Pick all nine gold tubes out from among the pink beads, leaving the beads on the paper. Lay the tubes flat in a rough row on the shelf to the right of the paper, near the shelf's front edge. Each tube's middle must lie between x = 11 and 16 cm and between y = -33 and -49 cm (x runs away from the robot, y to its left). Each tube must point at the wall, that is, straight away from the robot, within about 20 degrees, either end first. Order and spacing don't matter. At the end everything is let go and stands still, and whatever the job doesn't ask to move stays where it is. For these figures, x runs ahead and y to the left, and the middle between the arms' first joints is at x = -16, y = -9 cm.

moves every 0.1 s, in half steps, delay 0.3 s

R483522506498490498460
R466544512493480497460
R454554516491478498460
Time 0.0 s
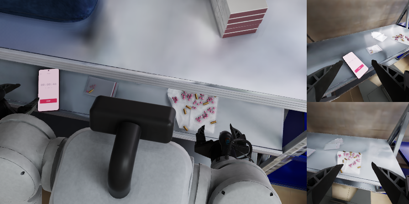C571 R546775330501558582600501498082e538705204 L403774355546559566582500443083e421726250

R452554516493478497469
R470534511496486499482
R477530507496486499494
R469536509493480497500
R470538511491476498500
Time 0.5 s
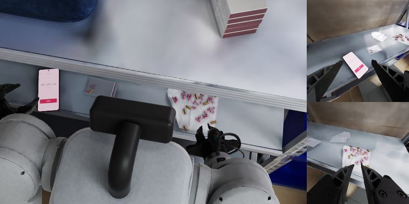C571 R538785333490562578599499514021e543711209 L403774355546559566582500443083e421726250

R474532512493476497500
R481526508493476495500
R480522504491476498500
R485518505493478497500
R489516505493478497500
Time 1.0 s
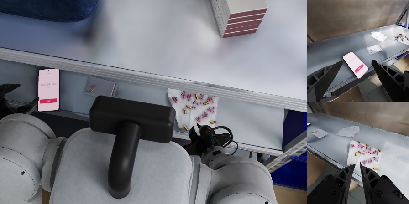C571 R531793335477567571595498532018e551716216 L403774355546559566582500443083e421726250

R489514505493476497500
R493512506493476495500
R495512503493478495500
R495510503493478495500
R494510501495486497500
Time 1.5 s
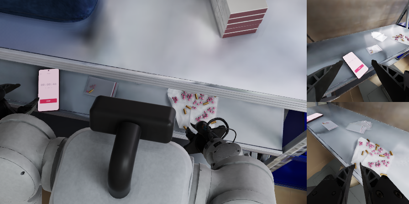C571 R527798336464572560586499552018e560719223 L403774355546559566582500443083e421726250

R495508505
R492510500
R492508502
R494506501
hold
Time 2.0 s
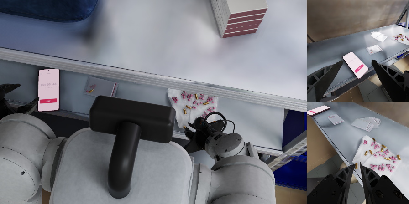C571 R526800336460575552579499562018e565720229 L403774355546559566582500443083e421726250

hold
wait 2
R502504500
R502510500
R502512498
R502512498
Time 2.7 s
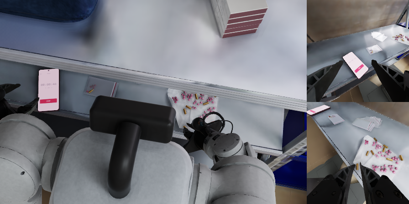C571 R525801336459575552579500562018e565721229 L403774355546559566582500443083e421726250

R503512497
R502512500
R500512500
R500510500
R500508500
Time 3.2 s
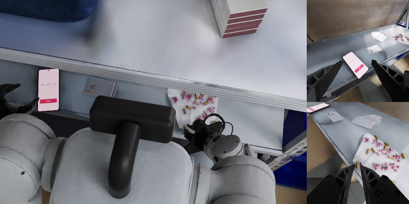C571 R526804336459575552579499562018e564721230 L403774355546559566582500443083e421726250

R500506500
R500504500
R500506500
R500506500
R500506500
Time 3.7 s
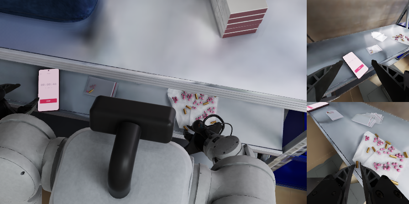C571 R526806336459575552579500562018e564722230 L403774355546559566582500443083e421726250

R500506500
R500506500
R500506500
R500508498
R501510496
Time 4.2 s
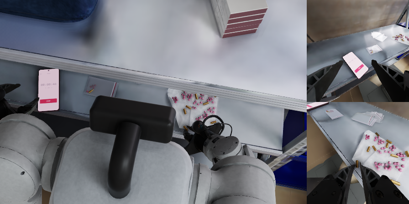C571 R525807336459575552579499562018e564722231 L403774355546559566582500443083e421726250

R500500500500500500500
hold
R500500498
hold
R500500498500500500488
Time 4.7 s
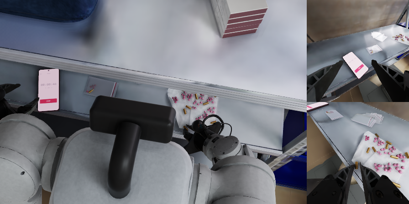C571 R525807337459574553578499562018e563723231 L403774355546559566582500443083e421726250

R500500498500500500488
R500500500500500500495
hold
hold
hold
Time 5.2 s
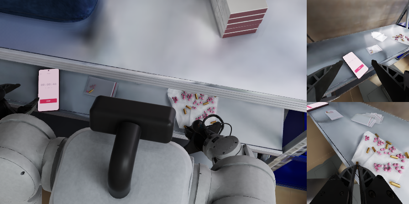C571 R525807337459574553578499562006e563723231 L403774355546559566582500443083e421726250

R500482500500500500506
R500464500
R502472500
R502490498
hold
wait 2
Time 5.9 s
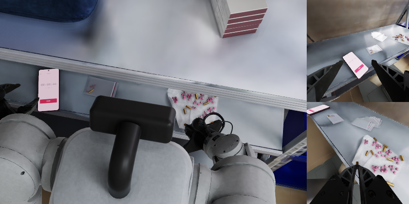C571 R525802337459574553578499562006e564721230 L403774355546559566582500443083e421726250

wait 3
R524500499501514496500
R548500496502528491500
R559502491501528494500
R567502489501522494500
R576500492500522492500
R544500495501514496500
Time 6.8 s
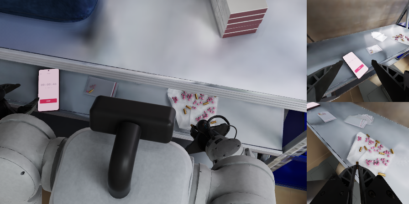C571 R532802336469575558585495552006e562720226 L403774355546559566582500443083e421726250

R544500495501514496500
R562502493501518496500
R574502492503522493500
R548502494501514496500
R545504492499514496500
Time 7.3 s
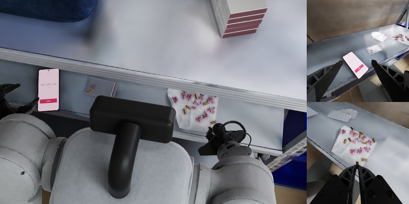C571 R547802335482576562592491538006e559718221 L403774355546559566582500443083e421726250

R564504492501518494500
R574506490501522494500
R547504492501514496500
R545506492501514496500
R563508490501520494500
